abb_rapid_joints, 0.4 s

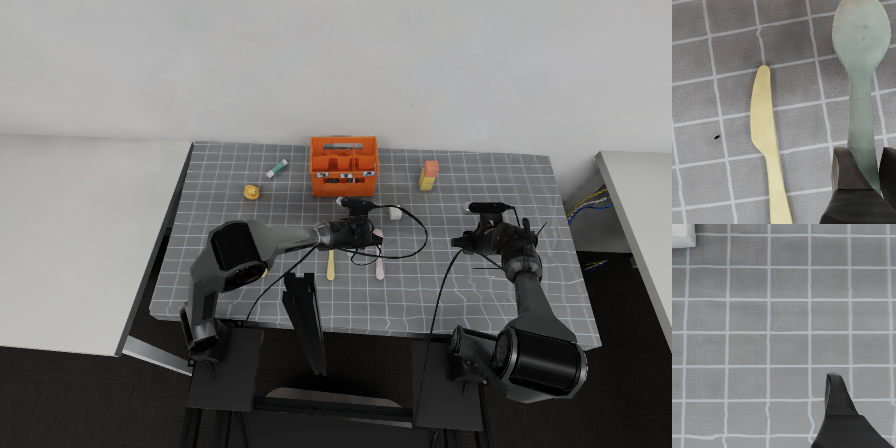R joints -11 66 -36 8 39 -18, 252 -324 139, 42 1 -91, 5 -100 1, 34. L joints -61 114 -77 28 51 -73, 273 -29 82, 39 0 -92, -12 -99 -5, 16. Camera -165 -7 941, 49 3 -87, 7 -100 1
T_ROB_R: MoveAbsJ [-10.5,65.7,-35.7,8.0,38.7,-18.3], vmax, fine, tool0;
T_ROB_R: g_MoveTo 33.7;
T_ROB_L: MoveAbsJ [-61.5,114.0,-77.5,27.9,50.7,-73.0], vmax, fine, tool0;
T_ROB_L: g_MoveTo 16.4;

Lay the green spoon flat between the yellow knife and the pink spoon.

T_ROB_R: g_MoveTo 33.2;
T_ROB_L: MoveAbsJ [-69.7,117.4,-72.4,40.0,48.9,-102.1], vmax, fine, tool0;
T_ROB_L: g_MoveTo 0.0;
